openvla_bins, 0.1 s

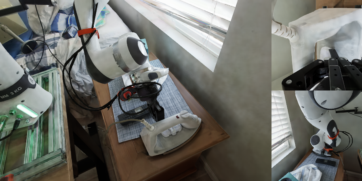R 94 133 531, 36 93 6, -17 0 98, 0. Camera 557, -14 -66 -74

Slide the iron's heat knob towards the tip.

128 128 128 128 128 128 0
